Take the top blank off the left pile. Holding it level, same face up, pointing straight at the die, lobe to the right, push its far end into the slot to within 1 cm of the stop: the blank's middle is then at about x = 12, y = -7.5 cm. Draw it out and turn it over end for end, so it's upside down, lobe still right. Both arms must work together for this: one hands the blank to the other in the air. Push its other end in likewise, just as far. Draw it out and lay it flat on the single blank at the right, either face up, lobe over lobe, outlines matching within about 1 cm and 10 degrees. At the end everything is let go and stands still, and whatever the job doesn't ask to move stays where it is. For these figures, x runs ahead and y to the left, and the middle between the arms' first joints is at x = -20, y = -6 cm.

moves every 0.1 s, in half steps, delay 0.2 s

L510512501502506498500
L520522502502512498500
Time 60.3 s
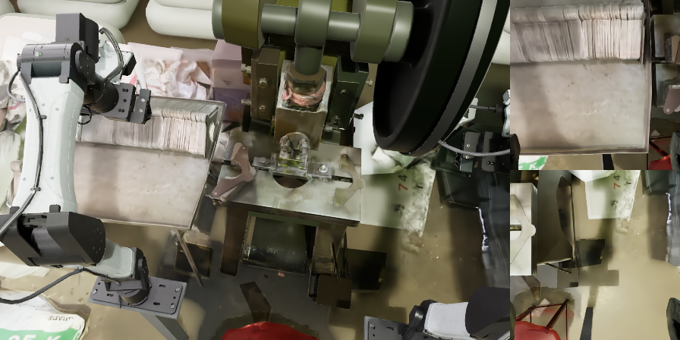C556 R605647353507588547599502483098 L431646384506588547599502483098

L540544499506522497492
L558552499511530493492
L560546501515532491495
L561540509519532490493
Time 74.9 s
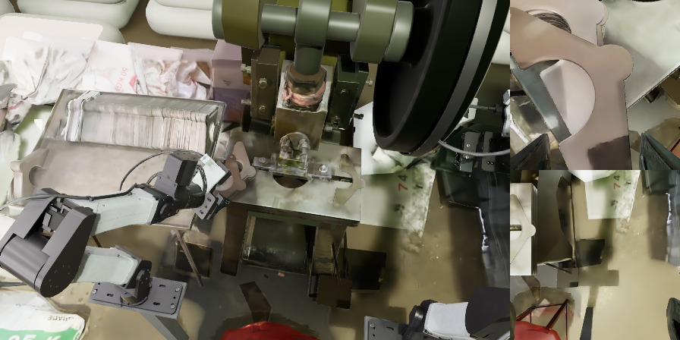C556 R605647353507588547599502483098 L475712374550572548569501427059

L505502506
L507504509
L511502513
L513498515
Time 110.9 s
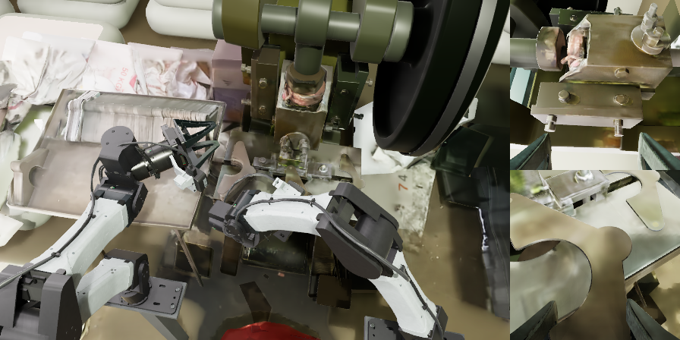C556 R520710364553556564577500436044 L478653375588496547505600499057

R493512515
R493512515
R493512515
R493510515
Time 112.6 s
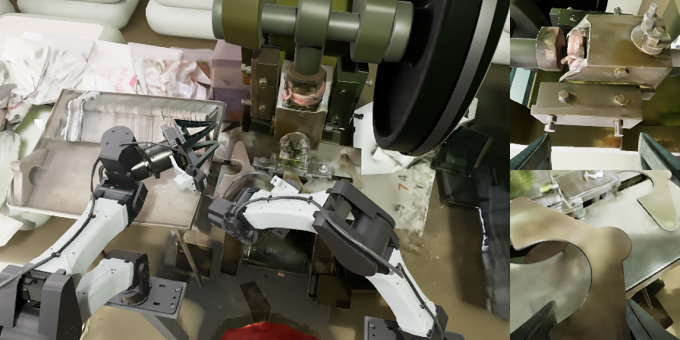C556 R519711366552556565577501437044 L478653375588496547505600499057

R504500498
hold
hold
R503500506
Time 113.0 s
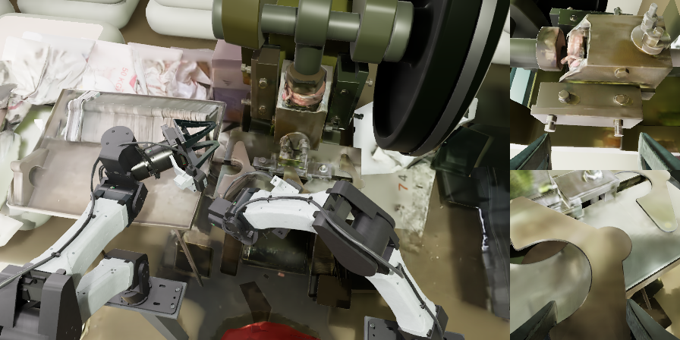C556 R519711366553555564577500437044 L478653375588496547505600499057

R503500512502502502490
R503500510
R503500516
R502500520
R502500522
R502500526
R502500528
R498500524
R496500520
R495500516
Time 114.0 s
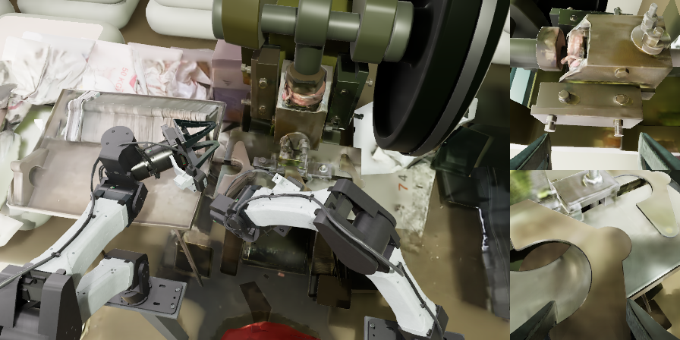C556 R521711368553555564577499436044 L478653375588496547505600499057

R493500515
R493500515
R493500515
R493500513
R493500511
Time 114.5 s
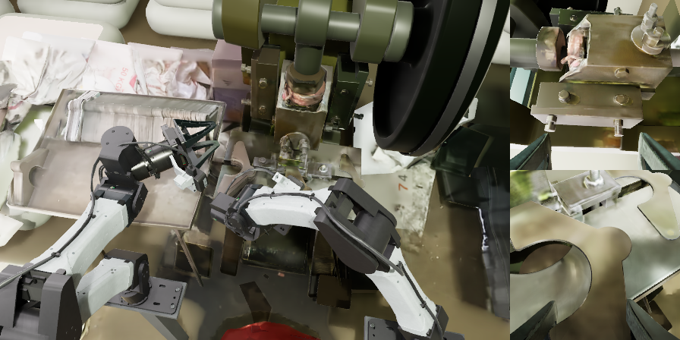C556 R521711369553555564577500436044 L478653375588496547505600499057

R495500508
R496500504
hold
hold
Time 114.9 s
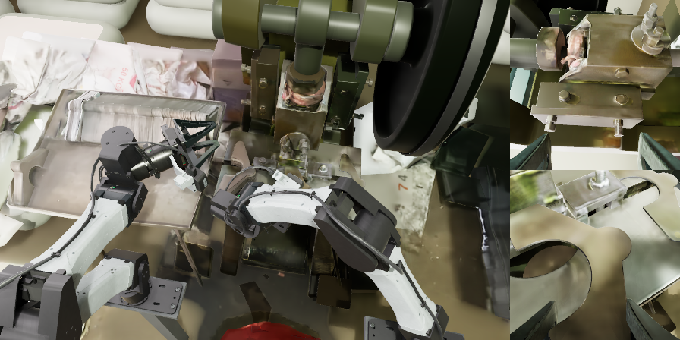C556 R520711370553555565577501437044 L478653375588496547505600499057

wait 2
R499500492
R497500484
R497500468
R496502451500500502490
R503496438
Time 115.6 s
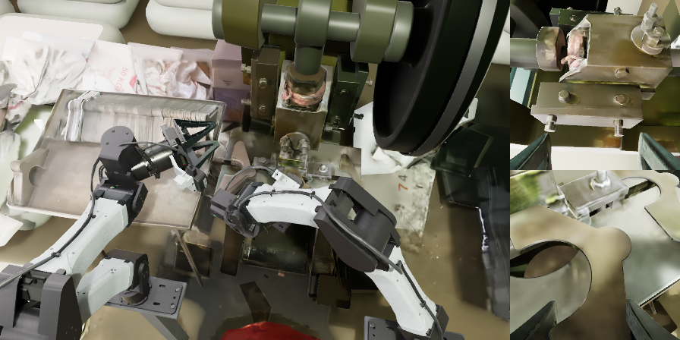C556 R520711370552555565577502436044 L478653375588496547505600499057

R514492431
R541476439494500501490
R564462451492502501490
R561460467492504503490
